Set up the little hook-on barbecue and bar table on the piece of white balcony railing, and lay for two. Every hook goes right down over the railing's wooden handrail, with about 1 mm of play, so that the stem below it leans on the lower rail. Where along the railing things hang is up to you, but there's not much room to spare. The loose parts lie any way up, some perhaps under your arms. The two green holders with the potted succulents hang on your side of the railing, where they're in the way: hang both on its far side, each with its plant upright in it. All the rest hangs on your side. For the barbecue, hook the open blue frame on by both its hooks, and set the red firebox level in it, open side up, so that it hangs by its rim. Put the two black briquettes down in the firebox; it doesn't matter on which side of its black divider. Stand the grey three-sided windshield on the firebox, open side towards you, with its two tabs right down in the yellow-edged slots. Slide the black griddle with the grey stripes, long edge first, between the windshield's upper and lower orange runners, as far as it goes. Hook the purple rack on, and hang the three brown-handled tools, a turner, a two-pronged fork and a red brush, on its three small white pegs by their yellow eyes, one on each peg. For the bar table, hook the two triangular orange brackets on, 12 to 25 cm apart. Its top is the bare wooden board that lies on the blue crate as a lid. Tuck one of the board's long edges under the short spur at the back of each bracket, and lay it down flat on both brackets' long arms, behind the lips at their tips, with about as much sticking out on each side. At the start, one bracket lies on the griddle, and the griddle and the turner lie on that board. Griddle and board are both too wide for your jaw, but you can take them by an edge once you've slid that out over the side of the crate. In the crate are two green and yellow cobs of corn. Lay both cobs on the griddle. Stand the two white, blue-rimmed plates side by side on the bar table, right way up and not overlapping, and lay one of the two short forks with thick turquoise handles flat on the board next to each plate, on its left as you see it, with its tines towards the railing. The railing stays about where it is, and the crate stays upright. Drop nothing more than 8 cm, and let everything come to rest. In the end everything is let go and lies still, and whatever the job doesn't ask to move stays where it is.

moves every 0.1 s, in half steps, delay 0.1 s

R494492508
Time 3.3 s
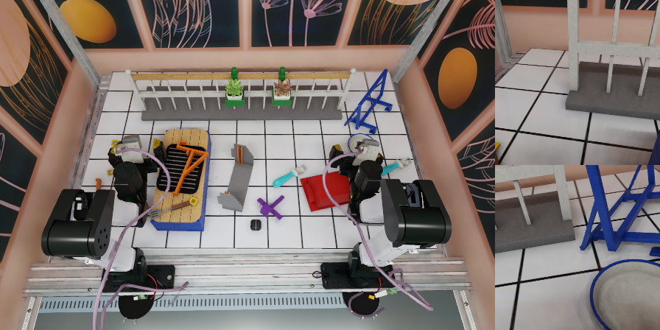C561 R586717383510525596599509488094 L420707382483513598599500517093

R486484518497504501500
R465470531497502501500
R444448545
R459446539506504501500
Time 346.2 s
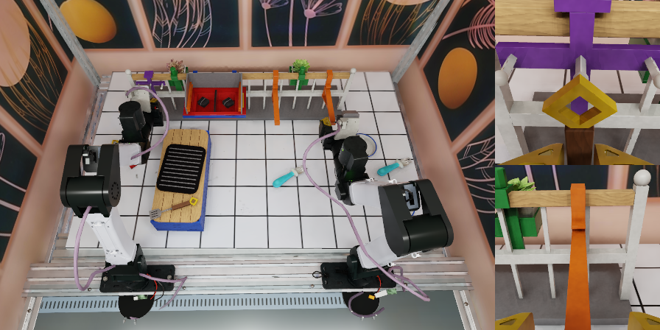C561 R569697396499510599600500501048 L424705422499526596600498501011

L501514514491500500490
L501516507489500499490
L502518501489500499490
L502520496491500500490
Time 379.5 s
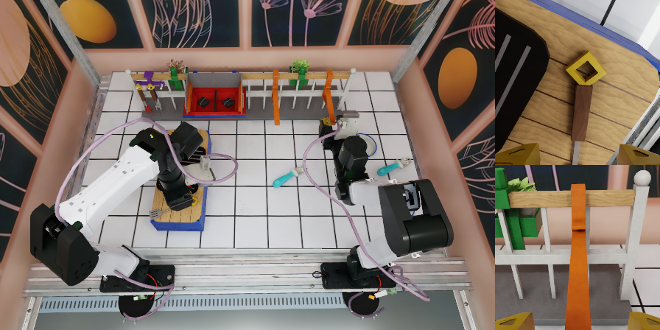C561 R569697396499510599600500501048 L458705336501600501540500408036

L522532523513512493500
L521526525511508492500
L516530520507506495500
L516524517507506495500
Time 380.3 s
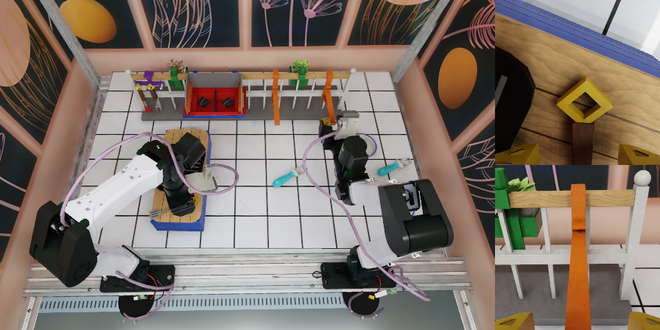C561 R569697396499510599600500501048 L459714336501600502535501406036

L504520500497504501500
L504520500496504503500
L508514506
L508512506
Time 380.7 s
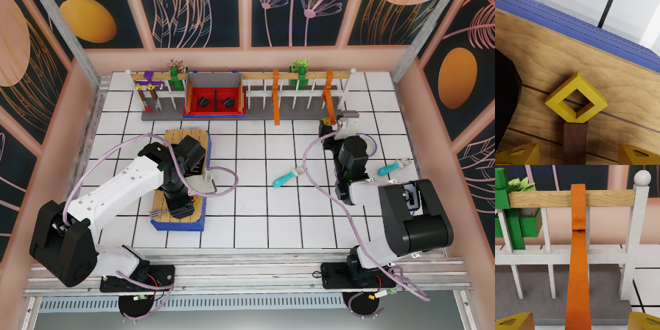C561 R569697396499510599600500501048 L458715335500600500535500406036

L508512506
L508512506
L510512507
L510512507
L508510506
L505506507
L504504505
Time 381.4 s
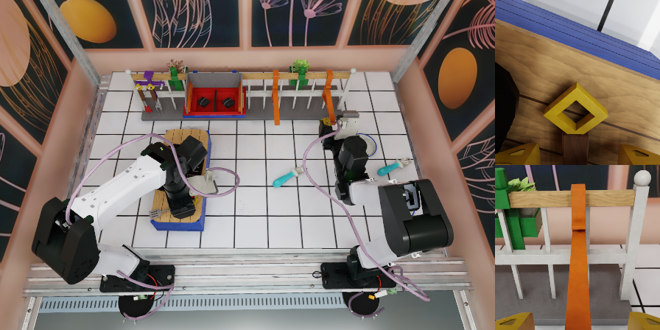C561 R569697396499510599600500501048 L459716335500600500534500406036

hold
hold
hold
hold
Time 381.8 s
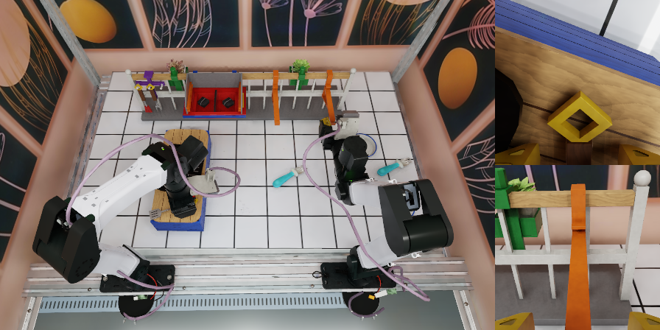C561 R569697396499510599600500501048 L459717336500600500534500406036

hold
L498500499500498500464
L498500499500498500464
L498500499500498500485
L498500499500500500489
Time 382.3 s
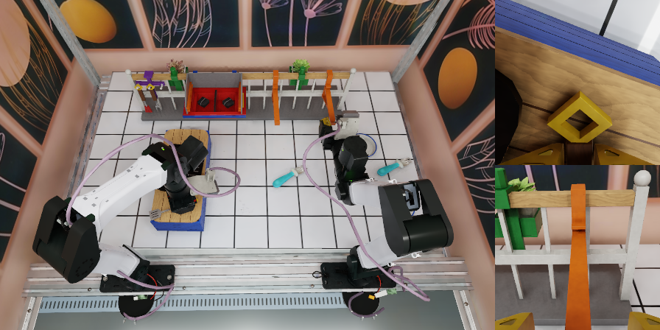C561 R569697396499510599600500501048 L459717336500600500534500406011

L498498499500498500489
L498498499500498500489
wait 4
L496482498
L496466495
L493448501501496498490
L492430507505494496490
L494418524515490490490
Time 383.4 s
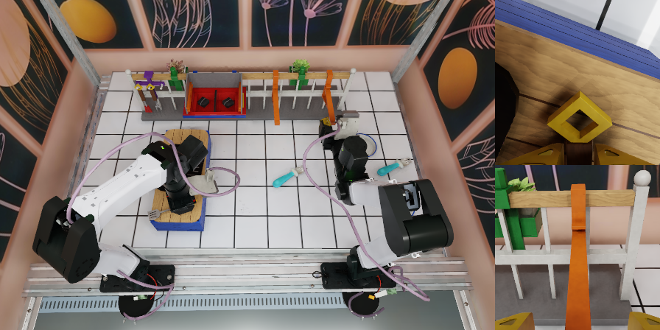C561 R569697396499510599600500501048 L459715335499600499534499406011

L492416532522486485490
L493420546529482479490
L497426560536478476490
L498430572537476472490
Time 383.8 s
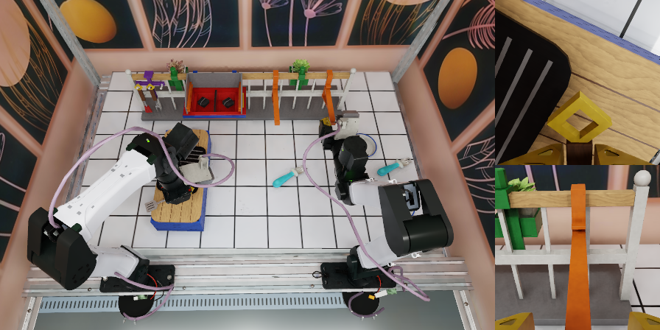C561 R569697396499510599600500501048 L457706340505600508540506409011

L501428582542474468490
L502424590546472465490
L505418591549472463490
L505418589549474463490
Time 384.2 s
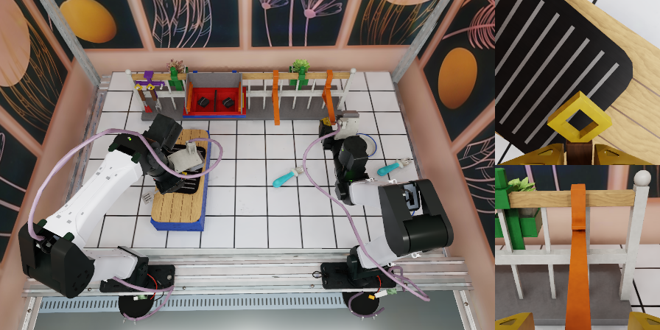C561 R569697396499510599600500501048 L453701349510597523554514417011

L503420588549474463490
L501424587548474465490
L498430585546472465490
L496434584546474465490
